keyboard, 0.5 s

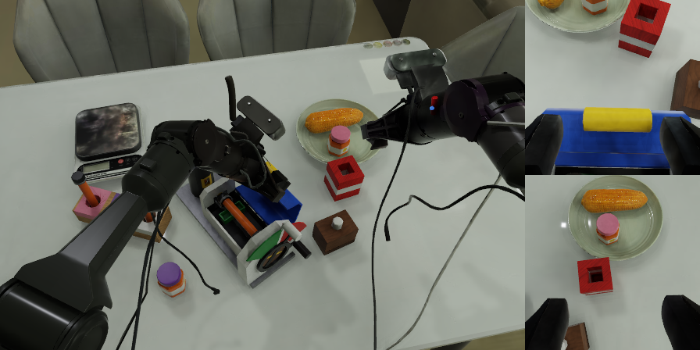R 206 502 444, -13 82 55, 98 0 22, 60. L 7 587 428, 48 79 39, 63 0 -78, 62. Camera 743, 0 82 58, 100 0 0

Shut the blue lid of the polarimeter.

L> d4 f10 w3
